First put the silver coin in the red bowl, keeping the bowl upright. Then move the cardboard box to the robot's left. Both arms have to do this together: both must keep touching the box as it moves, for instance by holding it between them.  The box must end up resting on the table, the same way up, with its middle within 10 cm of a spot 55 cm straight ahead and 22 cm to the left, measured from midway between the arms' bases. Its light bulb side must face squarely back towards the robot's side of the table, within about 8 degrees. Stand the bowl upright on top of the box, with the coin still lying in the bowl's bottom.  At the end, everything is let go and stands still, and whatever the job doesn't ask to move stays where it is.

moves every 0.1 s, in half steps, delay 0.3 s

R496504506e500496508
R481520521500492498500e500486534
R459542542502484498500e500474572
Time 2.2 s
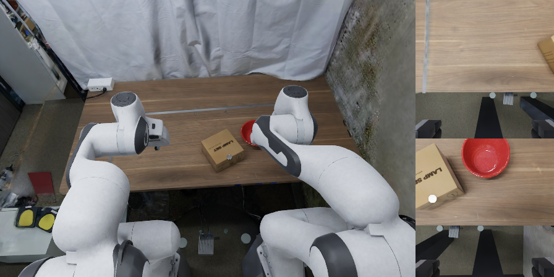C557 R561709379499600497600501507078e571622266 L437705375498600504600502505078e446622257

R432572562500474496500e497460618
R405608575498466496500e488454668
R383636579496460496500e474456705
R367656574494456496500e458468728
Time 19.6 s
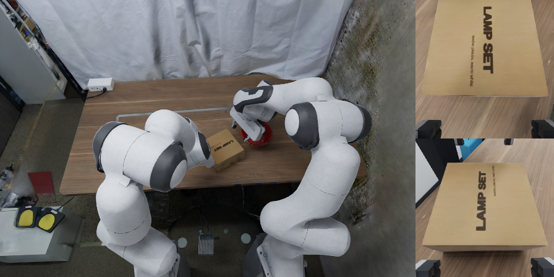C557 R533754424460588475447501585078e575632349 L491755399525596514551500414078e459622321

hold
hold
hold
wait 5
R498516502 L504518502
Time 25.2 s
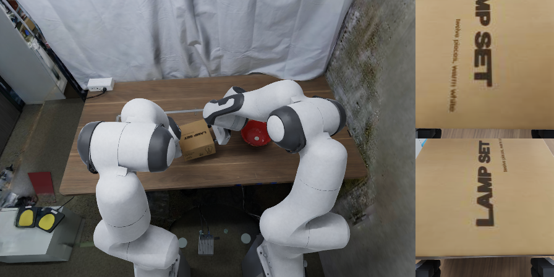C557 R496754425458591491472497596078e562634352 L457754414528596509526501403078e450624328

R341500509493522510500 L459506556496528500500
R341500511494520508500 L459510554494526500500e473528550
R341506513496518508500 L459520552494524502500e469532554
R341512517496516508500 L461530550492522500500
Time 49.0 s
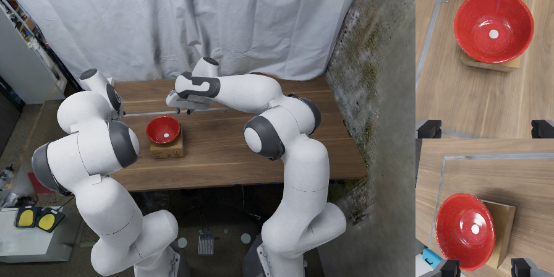C557 R467726436455588484583548528044e548635349 L403725423515599502524499403078e431622321

R496502502
R496502502
R496502502
R496502502
R496502502
R496502502
R498502504
R498502504
R498502504
R498502504
R498502504
R498502504
R498502504
R498502504
R496502504
R496500504
R498500504
R498498502
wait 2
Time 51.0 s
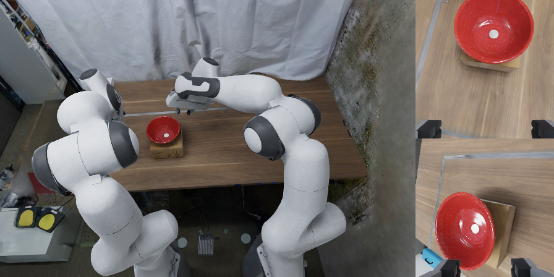C557 R467726436455588484583548528044e548635349 L403725423515599502524499403078e431622321

hold
hold
hold
hold
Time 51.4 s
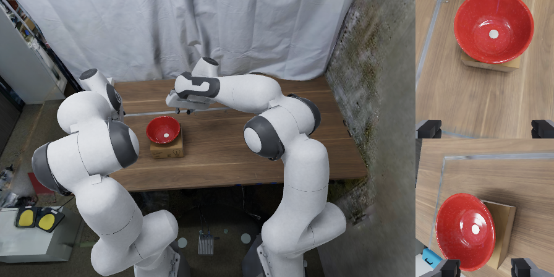C557 R467726436455588484583548528044e547636349 L403725423515599502524499403078e431622321

done
